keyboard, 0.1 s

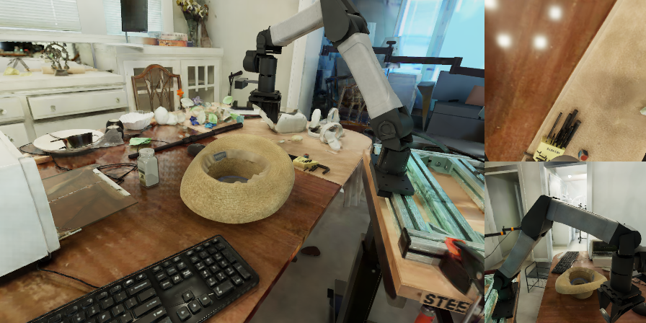R 131 237 902, 1 100 0, 23 -1 97, 40. Camera 389, 2 41 91, 100 -5 0

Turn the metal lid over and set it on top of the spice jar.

> a7 r3 s4 j1 x40
